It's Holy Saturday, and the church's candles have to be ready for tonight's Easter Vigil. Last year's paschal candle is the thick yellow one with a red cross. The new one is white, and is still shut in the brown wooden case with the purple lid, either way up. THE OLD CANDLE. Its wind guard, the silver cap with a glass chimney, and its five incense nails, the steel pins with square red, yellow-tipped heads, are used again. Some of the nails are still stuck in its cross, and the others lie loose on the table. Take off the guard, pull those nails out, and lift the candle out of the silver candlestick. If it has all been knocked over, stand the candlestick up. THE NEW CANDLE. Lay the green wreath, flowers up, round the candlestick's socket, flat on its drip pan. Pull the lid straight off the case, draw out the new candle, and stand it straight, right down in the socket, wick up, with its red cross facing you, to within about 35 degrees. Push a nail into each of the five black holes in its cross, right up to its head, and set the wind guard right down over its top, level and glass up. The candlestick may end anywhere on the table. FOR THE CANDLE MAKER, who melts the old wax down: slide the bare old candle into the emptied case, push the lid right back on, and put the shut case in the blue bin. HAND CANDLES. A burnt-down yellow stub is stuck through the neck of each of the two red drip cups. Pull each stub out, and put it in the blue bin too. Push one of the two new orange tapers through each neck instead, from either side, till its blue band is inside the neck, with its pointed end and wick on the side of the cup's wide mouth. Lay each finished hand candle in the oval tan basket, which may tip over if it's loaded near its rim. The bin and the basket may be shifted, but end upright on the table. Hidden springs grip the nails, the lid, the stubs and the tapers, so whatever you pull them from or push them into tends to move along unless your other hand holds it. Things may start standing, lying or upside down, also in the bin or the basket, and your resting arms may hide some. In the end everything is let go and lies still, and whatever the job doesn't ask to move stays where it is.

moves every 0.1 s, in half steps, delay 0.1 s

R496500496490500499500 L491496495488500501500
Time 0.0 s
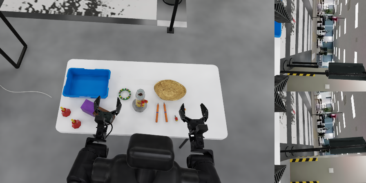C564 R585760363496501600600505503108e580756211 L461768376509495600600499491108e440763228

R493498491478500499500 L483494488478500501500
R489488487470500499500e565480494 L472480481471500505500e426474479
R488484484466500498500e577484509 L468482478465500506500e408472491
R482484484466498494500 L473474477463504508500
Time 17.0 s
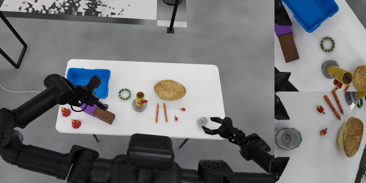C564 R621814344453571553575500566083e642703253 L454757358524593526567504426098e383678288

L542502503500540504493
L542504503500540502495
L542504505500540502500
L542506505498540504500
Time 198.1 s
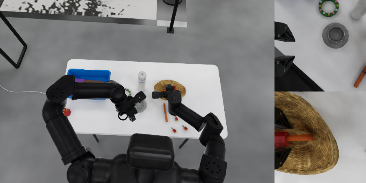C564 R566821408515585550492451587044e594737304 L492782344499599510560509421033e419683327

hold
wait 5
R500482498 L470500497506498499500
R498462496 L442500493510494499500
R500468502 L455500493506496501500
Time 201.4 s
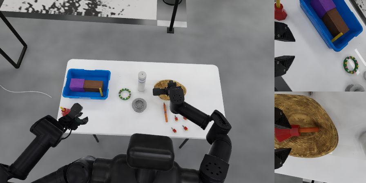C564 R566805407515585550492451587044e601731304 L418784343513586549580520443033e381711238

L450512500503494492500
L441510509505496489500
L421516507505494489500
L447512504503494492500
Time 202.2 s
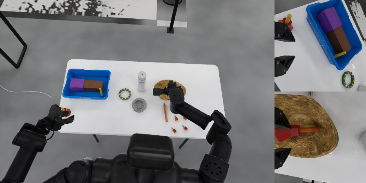C564 R566805407515585550492451587044e601731304 L395788347523579557585512448033e383711230

L447514508503494492500
L442510515506496487500e500522514
L424518515506494485500
L448512512503496492500
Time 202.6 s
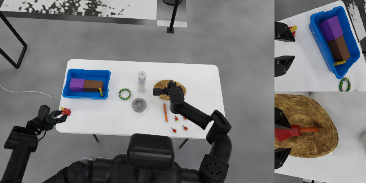C564 R566805407515585550492451587044e601731304 L384790350528575560587507450033e383714233

L452514511503496492500
L454512515503498488500
L448518512501496490500
L460512513503498492500
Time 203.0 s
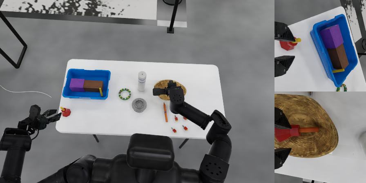C564 R566805407515585550492451587044e601731304 L375792352532572562588503452033e382716238

L475508507
L491514507
L503516512
L505516513
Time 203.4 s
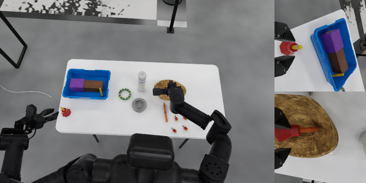C564 R566805407515585550492451587044e601731304 L372794354533571562588501452033e381718242

L503514510500498498500
L501512508
L501512508
L503512510
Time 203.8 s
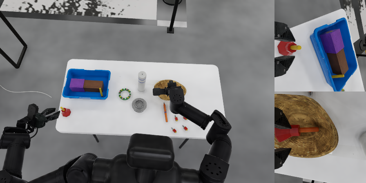C564 R566805407515585550492451587044e601731304 L373796356533570563588501453033e381719244

L503510508
L500506504
hold
hold
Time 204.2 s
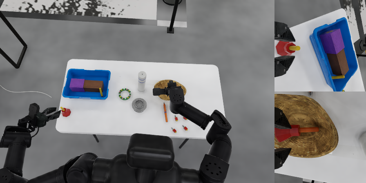C564 R566805407515585550492451587044e601731304 L373798358533570563588501453033e381719246

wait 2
L505512509
L512522520
L514524522
L510522519
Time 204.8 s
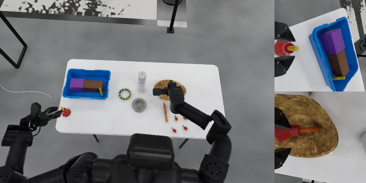C564 R566805407515585550492451587044e601731304 L375801361533570563588501453033e381720249

L508518515
L505510509
L503508506
L503510508
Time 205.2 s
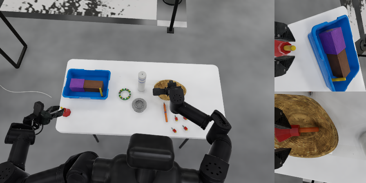C564 R566805407515585550492451587044e601731304 L376803363533570563588501453033e380721252

L505512509
L505510509
L505510509
L503508506
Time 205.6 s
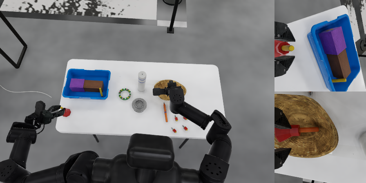C564 R566805407515585550492451587044e601731304 L377805365533570563588501453033e380721254

L502504504498500498472
L500500502498500500472
L498500500500500500479
L498502498500500500492
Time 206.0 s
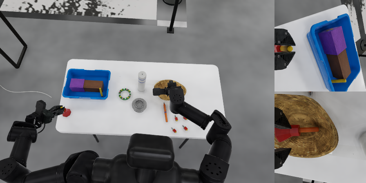C564 R566805407515585550492451587044e601731304 L377806365534570563588500453014e380721255

L500502498500500500492
L500500500500500500492
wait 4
R482482486502498504500 L500474500
R465462470503498510500 L500446500
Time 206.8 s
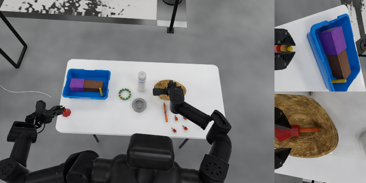C564 R565804406514585550492451587044e603731304 L377805365533571562588500453014e380721253

R447444456506496519500 L508424503
R440438449508494521500 L514422502504502498490
R442446449506494519500 L540448501509504493490
R449456454504494517500 L562474501512504487490
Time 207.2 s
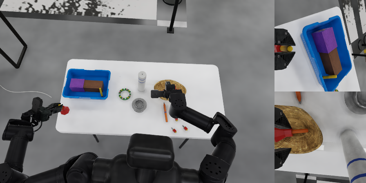C564 R553793397501584554496446584044e607731300 L380791365535568564588499452014e380719248

R455458458504496517500 L577490497512504485490
R473474473503498510500 L550494500507504491490
R469478472503498510505 L550494500507504491490
R462472463504498515505 L564492501512504487490
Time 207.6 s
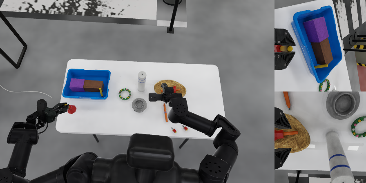C564 R546786390493583556500444583045e610733297 L391790365542561567587496450014e382721244

R449466456506496517500 L581494499512506483490
R469480470505496511500 L552496500507504489490
R467484470505496513500 L550494500507504489490e513524489
R458482463504498517500 L564494501512504487490
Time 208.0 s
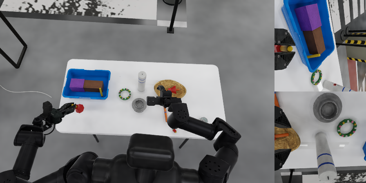C564 R538781384484579559503441581048e611735294 L403789365549553570585491447014e384725242

R445480451504496519500 L581494499512506483490
R462488467503496512500 L552494500507504489490
R462492467505496513500 L550494500507504489490
R452494460506496517500 L564492501510506485490
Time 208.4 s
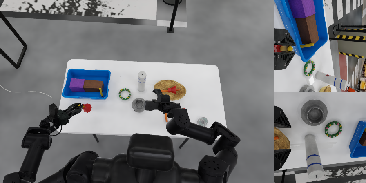C564 R530778377475575561507439579048e610740290 L415788365555544571582488444014e387730241

R440496447506494519500 L579494499508506481490
R462498463503496512500 L552494500505504489490
R462502463503496512500 L552494500507504489490
R454504460506498517500 L564492499510506485490
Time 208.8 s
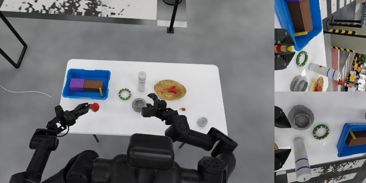C564 R521777369466570563511437577048e609745284 L427787364561534571579483441014e390735241

R440510447504494521500e482544444 L579494497508508481490
R462510463501496512500 L550494500505506489490
R466512468503498512500 L548494500505506489490
R456512467506498515500 L563492499508506485490
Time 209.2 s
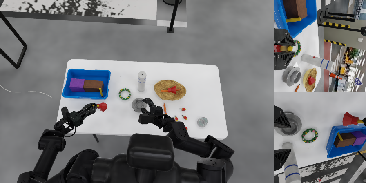C564 R512778362457564564516436575048e606751276 L439786364567525570574478436014e394741241

R445520453502496516500 L577496497508508481490
R466516468501496510500 L550496500505506489490
R477520491 L548494502503504488490
R482522512500500502500 L562492501506506485490
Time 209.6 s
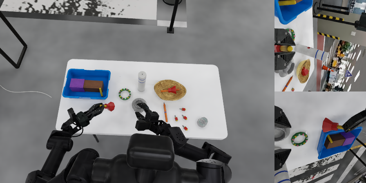C564 R504782357451559564519436574048e604755270 L450785364572515568569474433014e398747243

R476522515 L577494497506510481490
R485512510 L548494500506506487490
R495504505 L548494502506506487490
L563494499504508484490
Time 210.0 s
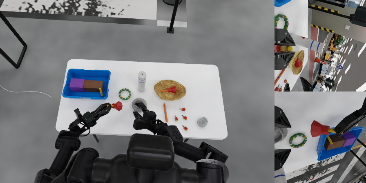C564 R501785358451559564520436575048e601756271 L462785363577504564562469428014e404753245

L577494497504508480490
L548494500503506488490
L548496500503506488490
L552494500506506487490
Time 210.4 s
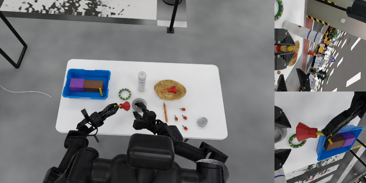C564 R501785359451559564520436575048e601756271 L474784363580495560555465424014e411758248

L559496497504508484490
L544496501503506488490
L524496503503504494490
L520496500501502494490
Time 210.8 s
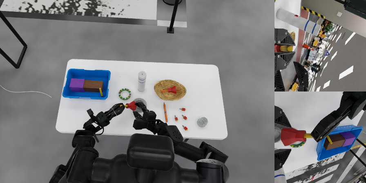C564 R501785359451559564520436574048e601756271 L483783362582487556549462421014e417762251

L522496501501502494490
L524496499501504492490
L518496500503504494490
L516496500
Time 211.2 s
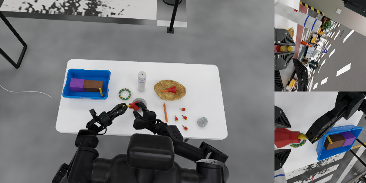C564 R501785359451559564520436574048e601756271 L487783362582484555545461420014e420764252

L516498500500502496490
L514498500
L514496500501502494490
L510496501
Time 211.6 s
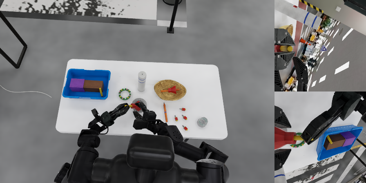C564 R501785359451559564520436574048e601756271 L490783362583482553543460419014e422765253

L504498500
hold
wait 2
R491510511502500498500
R486518518
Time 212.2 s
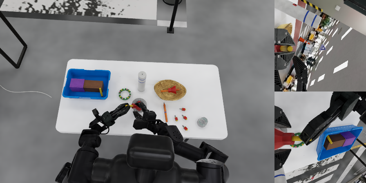C564 R501785360451559564520436574048e601756271 L491783362582481553543460419014e422765254

R482520518502500496500
R487510511
R487508509
R491508511
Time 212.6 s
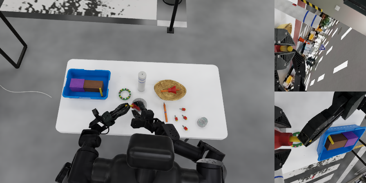C564 R499788363452559565519434573048e598757273 L491783362582480553543460419014e422765254

R489508509
R489506509
R489506509500498498500
R489508509
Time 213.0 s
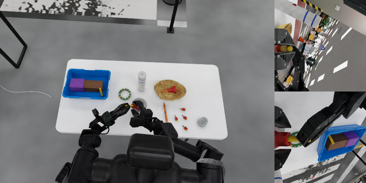C564 R497790365453559565518434573048e596757274 L491783362582480553543460419014e422765254

R489506507
R492504503500500500470
R494500499500500500470
R496498498500500500476
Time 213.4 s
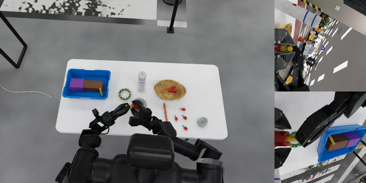C564 R496791366453559565518434573033e595757275 L491783362582481553543460419014e422765254

R496500498500500500486
R496500498500500500486
R496498498500500500486
hold
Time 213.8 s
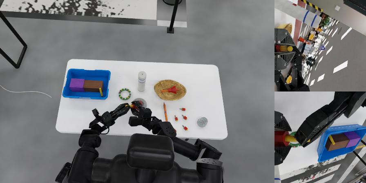C564 R496791366453560565518434573033e595757275 L491783362582481553543460419014e422765254

hold
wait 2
L490494499
L478488495
L472484495
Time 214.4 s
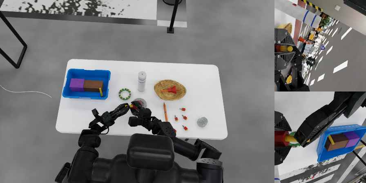C564 R495791365452559565518434573033e595757275 L489782362583481553542459419014e421765253

R504504502 L470484495
R504504502 L470484495
R504502502 L470486495
L480490496
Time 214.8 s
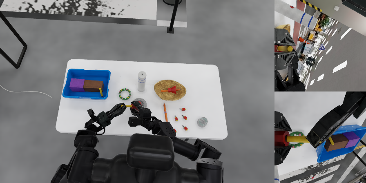C564 R496791365453560565518434573033e595757275 L483778361582480553543460419014e417763251

L484492496
L486494496
L484494496
L486494496
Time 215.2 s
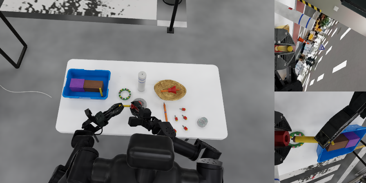C564 R496791365453560565518434573033e595757275 L480777360582480553543460419014e415761250

L486494496
L488494497
L492498497
L496500498
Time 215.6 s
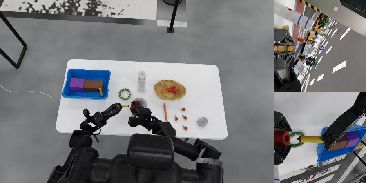C564 R496791366453560565518434573033e595757275 L478776359582480553543460419014e413760249

hold
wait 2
L478482514493496507490
L459466527486492515490
L445464536486490518490
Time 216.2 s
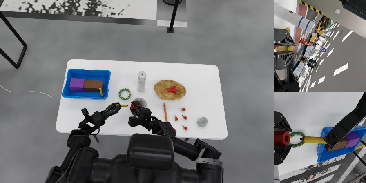C564 R496791366453560565518434573033e595757275 L474773362581487557547458423014e409757248

L445478536482490518490
L452486531484490516490
L450490532484490518490
L443500536482490518490
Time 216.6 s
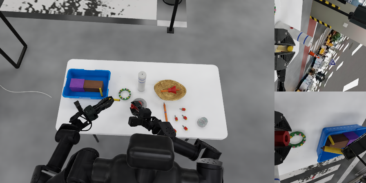C564 R496791366453560565518434573033e595757275 L463770369577505563558454433014e398748249

L448498534486490516490
L448506534484490518490
L443512536480490520490
L445506536484490518490
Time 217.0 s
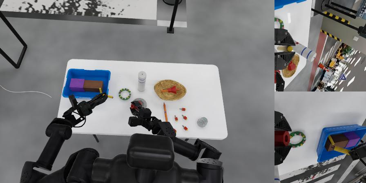C564 R496791366453560565518434573033e595757275 L452772377571523567569454444014e391740252

L448512534484490516490
L443520538482488518490
L445516540484488516490
L447518538484490516490
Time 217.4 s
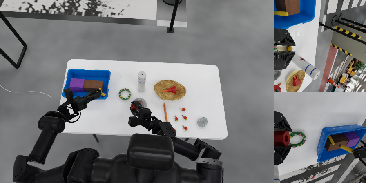C564 R496791366453560565518434573033e595757275 L441775384562540568578456455014e386734258

L443528538482490518490
L443528538484488518490
L445532536484488516490
L448538534482490516490
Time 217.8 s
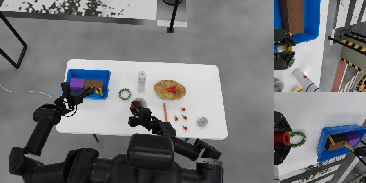C564 R496791366453560565518434573033e595757275 L430781391551555566586461466014e384729266

L445540536482490516490
L467522524491494511490
L473530521491494509490
L465550522489492511490
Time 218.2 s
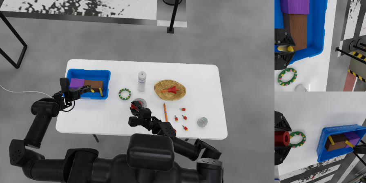C564 R496791366453560565518434573033e595757275 L422788396542565563591467474014e385728274

L463556526489492511490
L476554519491496507490
L486548513495498505490
L493536505
